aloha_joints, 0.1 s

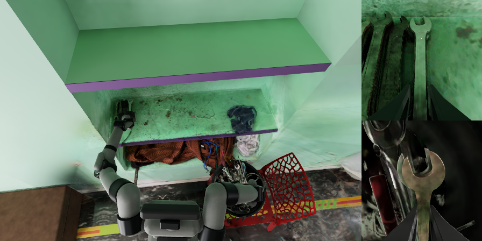R joints -30 49 -86 -63 -107 -21 -2, 223 -344 -323, 0 1 -100, -27 96 1, 14. L joints -41 35 -29 -66 62 30 15, 663 334 23, 78 9 -62, 12 -99 0, 23. Camera -90 -30 1121, 54 1 -84, 3 -100 0
[-0.717, 0.604, -0.504, -1.158, 1.081, 0.521, 0.265, 0.26, -0.526, 0.856, -1.505, -1.099, -1.868, -0.365, -0.032, 0.15]

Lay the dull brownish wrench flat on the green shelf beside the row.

[-0.720, 0.644, -0.511, -1.217, 1.115, 0.545, 0.274, 0.27, -0.572, 0.852, -1.530, -1.122, -1.868, -0.455, -0.035, 0.00]
